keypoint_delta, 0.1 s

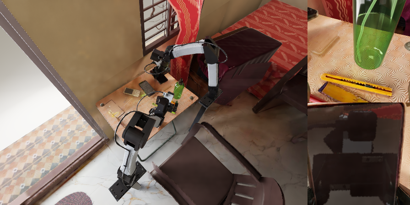R 42 855 773, -22 97 12, 82 11 56, 77. L 110 861 559, 40 39 83, 90 -2 -43, 98. Camera 946, 0 85 53, 100 0 0

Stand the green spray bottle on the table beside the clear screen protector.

R495472504509493532443493484 L513480507513474497510471511
